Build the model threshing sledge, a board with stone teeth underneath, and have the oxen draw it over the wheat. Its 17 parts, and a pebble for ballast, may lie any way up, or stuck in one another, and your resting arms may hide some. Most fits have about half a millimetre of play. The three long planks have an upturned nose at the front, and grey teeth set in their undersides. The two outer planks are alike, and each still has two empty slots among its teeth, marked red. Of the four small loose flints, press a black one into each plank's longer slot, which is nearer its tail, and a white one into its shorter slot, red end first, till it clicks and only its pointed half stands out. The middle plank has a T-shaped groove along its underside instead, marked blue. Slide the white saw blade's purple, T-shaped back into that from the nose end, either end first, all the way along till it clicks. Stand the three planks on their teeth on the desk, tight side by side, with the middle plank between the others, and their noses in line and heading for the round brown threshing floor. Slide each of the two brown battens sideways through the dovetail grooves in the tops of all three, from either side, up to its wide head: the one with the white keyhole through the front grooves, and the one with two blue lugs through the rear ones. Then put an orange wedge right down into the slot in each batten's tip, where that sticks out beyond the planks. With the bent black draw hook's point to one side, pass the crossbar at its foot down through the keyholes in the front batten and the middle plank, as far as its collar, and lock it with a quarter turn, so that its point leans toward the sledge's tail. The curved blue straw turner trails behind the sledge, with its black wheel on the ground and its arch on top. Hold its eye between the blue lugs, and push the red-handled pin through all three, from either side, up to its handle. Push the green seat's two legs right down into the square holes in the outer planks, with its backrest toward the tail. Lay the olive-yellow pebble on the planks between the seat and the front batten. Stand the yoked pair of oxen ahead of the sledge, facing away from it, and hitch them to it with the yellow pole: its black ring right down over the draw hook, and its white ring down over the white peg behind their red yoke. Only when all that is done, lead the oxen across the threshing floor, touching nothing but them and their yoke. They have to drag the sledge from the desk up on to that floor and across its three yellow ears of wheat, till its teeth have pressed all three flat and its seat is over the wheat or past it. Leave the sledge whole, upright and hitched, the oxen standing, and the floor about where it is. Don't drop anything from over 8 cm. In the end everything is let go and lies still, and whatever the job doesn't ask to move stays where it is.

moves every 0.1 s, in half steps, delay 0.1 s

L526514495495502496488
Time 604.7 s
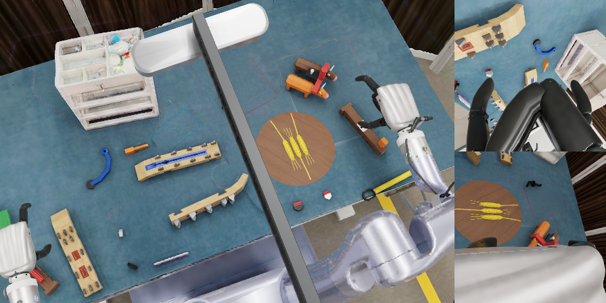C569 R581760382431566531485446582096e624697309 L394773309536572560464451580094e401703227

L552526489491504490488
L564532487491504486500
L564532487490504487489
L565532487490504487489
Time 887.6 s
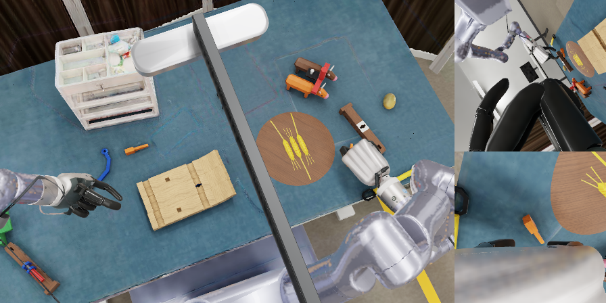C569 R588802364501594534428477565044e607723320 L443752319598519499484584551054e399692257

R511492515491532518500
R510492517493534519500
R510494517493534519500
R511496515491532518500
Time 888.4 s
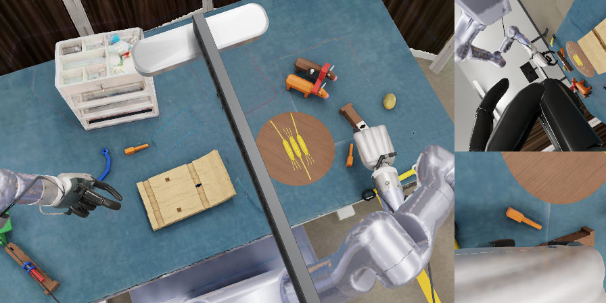C569 R592800369488597523473474593044e608717324 L443752319598519499484584551054e399692257

R511498515491532518500
R509498514491534518500
R509498514490534520500
R509498514492532520500e508482501
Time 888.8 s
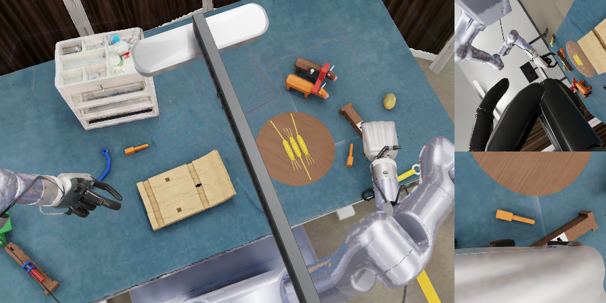C569 R593799372480596520499479598044e608713325 L443752319598519499484584551054e399692257

R509498514493532519500
R510502513490534520500
R510502513490534520500
R507500514490532520500
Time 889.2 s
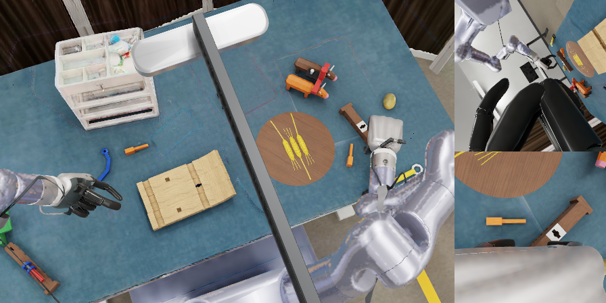C569 R596799375471594520528488595044e609709326 L443752319598519499484584551054e399692257

R507502514490532520500
R507504514490534520500
R506506513490534520500
R507508514492532520500
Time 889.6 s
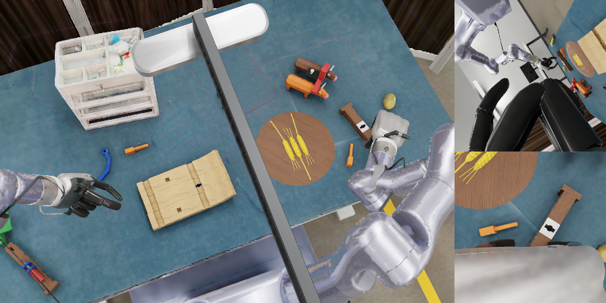C569 R597800378464591521548499588044e609706328 L443752319598519499484584551054e399692257

R509508514492532520500
R508508512491530518500
R506506513491528516500
R503506510495522513500
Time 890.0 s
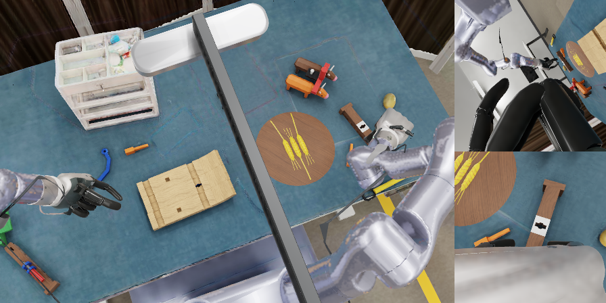C569 R599801380458587524565511575044e608703329 L443752319598519499484584551054e399692257

R503506510495522513500
R504508510493524517500
R504504510495522513500
R500502504497510507500
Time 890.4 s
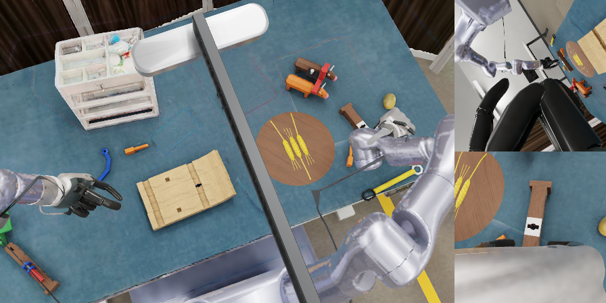C569 R601802382454585527574520564044e607701330 L443752319598519499484584551054e399692257

R497500503
R499500502
hold
hold
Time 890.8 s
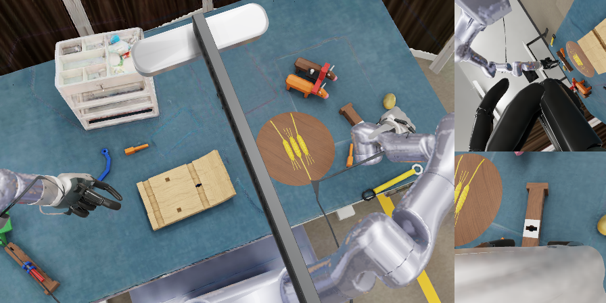C569 R600802383453584527574521564044e607702330 L443752319598519499484584551054e399692257

R492514503
R487524506
R483526506
R487520506
R492512503
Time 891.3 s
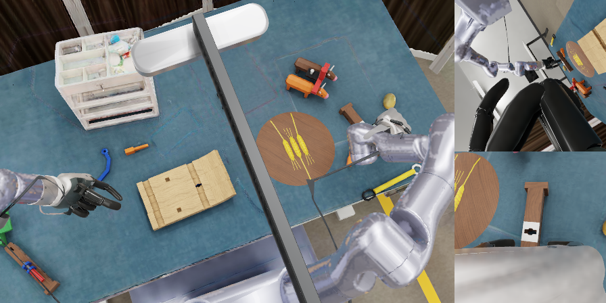C569 R598806384453584528575521563044e605705331 L443752319598519499484584551054e399692257

R493510501
R492512503
R490514503
R493510501
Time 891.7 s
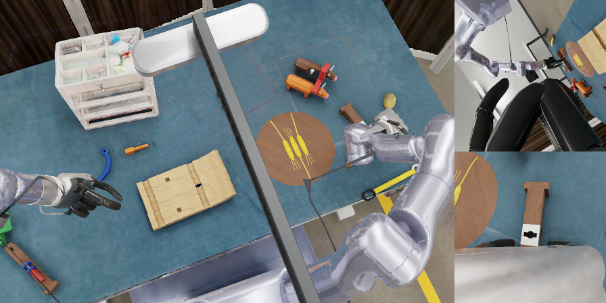C569 R597808385453584528575521563044e604706331 L443752319598519499484584551054e399692257

R496506500
hold
R497504501500500500483
R497504501500500500483
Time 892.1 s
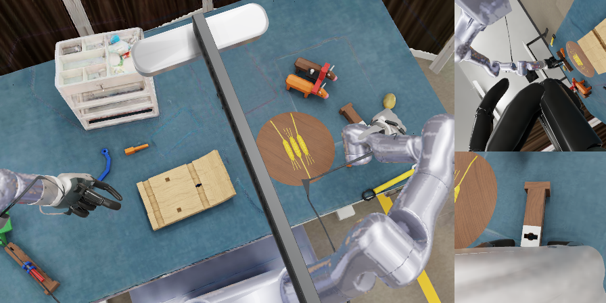C569 R597809385453584528575521563037e603707332 L443752319598519499484584551054e399692257

R496504500500500500482
R496504500500500500490
R498504499500500500478
R499502497500500500480
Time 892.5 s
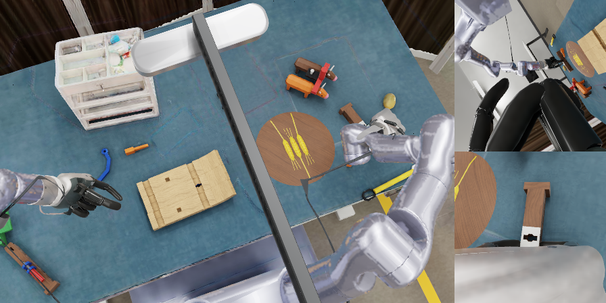C569 R596809385453584528575521563024e603708332 L443752319598519499484584551054e399692257

R499500497500500500480
R499500497500500500480
hold
hold
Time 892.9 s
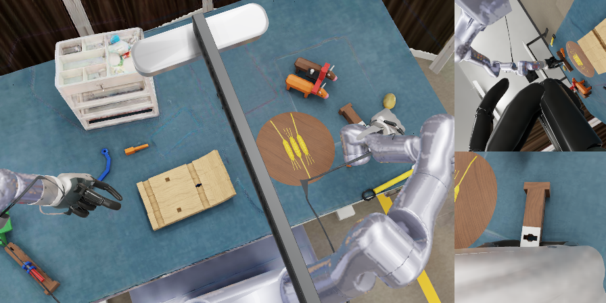C569 R596808384453584527575521563024e603705332 L443752319598519499484584551054e399692257

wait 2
R500472500
R498444499
R474450500491502501490
R444472495481502503490
R434482493483504506490
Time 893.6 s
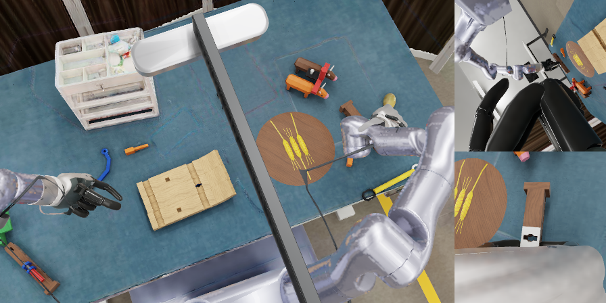C569 R590801383452585521574526562024e601701335 L443752319598519499484584551054e399692257

R440486493484506502490
R435490491484506502490
R423494488483504504490
R424494485487506501490
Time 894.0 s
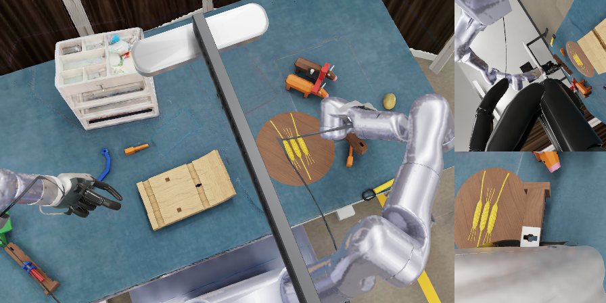C569 R578799381452587512576534555024e592700340 L443752319598519499484584551054e399692257

R426494485491508501490
R425496483491508501490
R427494484496510499490
R423494482499510497490
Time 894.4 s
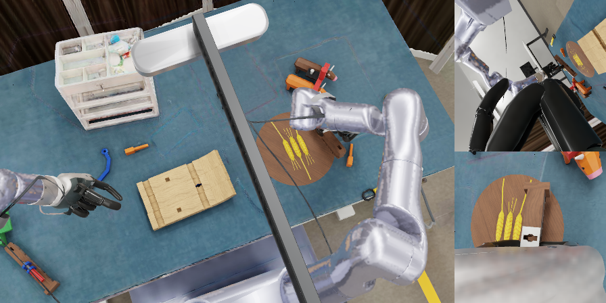C569 R563798378454588512580536548024e580702344 L443752319598519499484584551054e399692257

R426496481500510496490
R455498488
R456498487499506497490
R444494484501510496490
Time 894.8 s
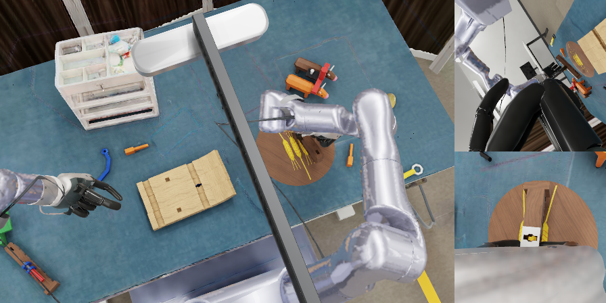C569 R553797376458589515584533543024e567705345 L443752319598519499484584551054e399692257

R421496477501510496490
R454498486501506498490
R454500486503504499490
R444500484506508496490
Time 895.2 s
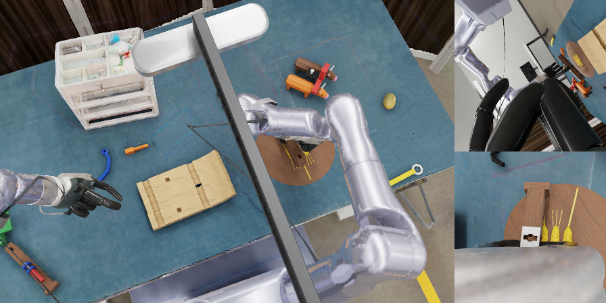C569 R542796373460590520587530539024e554708343 L443752319598519499484584551054e399692257

R424500476506508496490
R427506473510504497490
R429512472516498498490
R435516474516498498490
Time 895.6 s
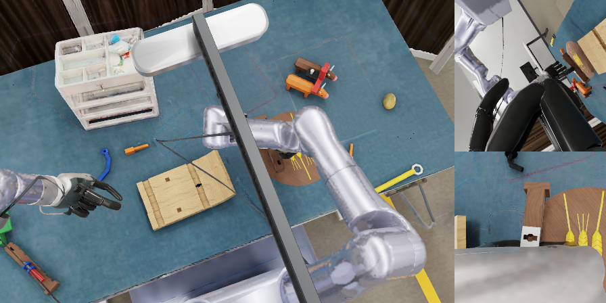C569 R525798368463588530589524539024e540711337 L443752319598519499484584551054e399692257

R461510484509498499490
R468512487509496499490
R466516488513498501490
R464520481511496500490
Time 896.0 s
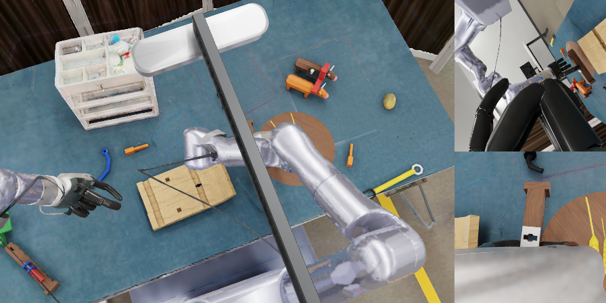C569 R518800365463586535589521541024e532714332 L443752319598519499484584551054e399692257

R474514490509496499490
R481510494
R490512498
R496516499
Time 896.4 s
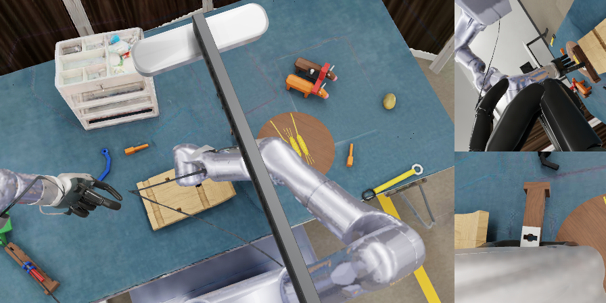C569 R515803364463585538588519543024e527717327 L443752319598519499484584551054e399692257

R499516497
R498516499
R497516501
R498514499
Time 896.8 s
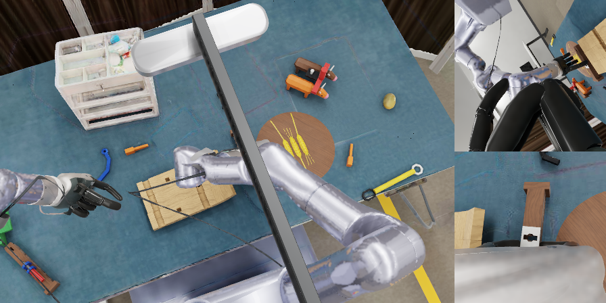C569 R515806364463585538588519543024e526719325 L443752319598519499484584551054e399692257

R498508499
hold
hold
hold
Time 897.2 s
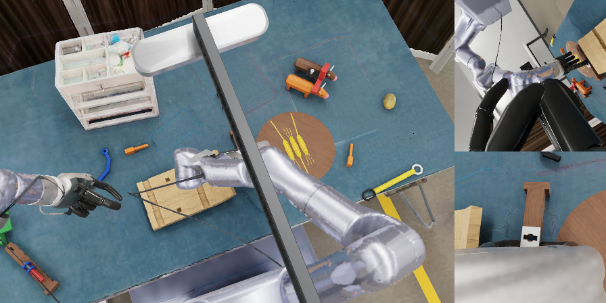C569 R515807364463585538588519543024e525720324 L443752319598519499484584551054e399692257

hold
R499510502
R499520502
R498514499502500501514
R498504499
R498502499500498500512
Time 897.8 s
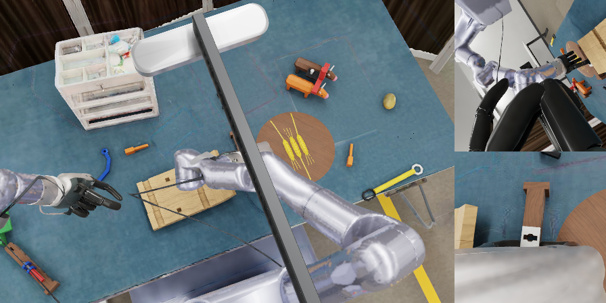C569 R515809364463584539588519543026e525721322 L443752319598519499484584551054e399692257

R499502497500498500506
R499500497500500500512
R503500499500502500512
R503500499498500499508
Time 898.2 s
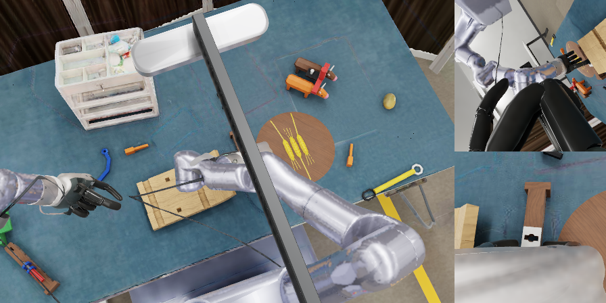C569 R514809364462584539588519544037e525721323 L443752319598519499484584551054e399692257

hold
R505490493
R509480488
R514474491e517472533
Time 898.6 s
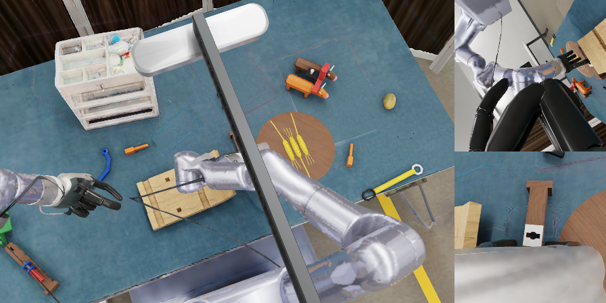C569 R515807362462584538587519545037e526720325 L443752319598519499484584551054e399692257

R516474491e516470530
R511484494
R505496498
hold
